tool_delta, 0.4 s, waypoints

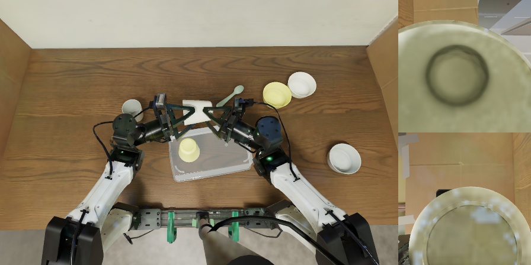R 24 626 264, -88 4 47, 3 100 -3, 62. L -22 617 254, 94 1 35, 0 -100 3, 91. Camera 910, 0 95 32, 100 0 0

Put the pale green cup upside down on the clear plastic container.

R502498490495497492459 L529493445519501507501
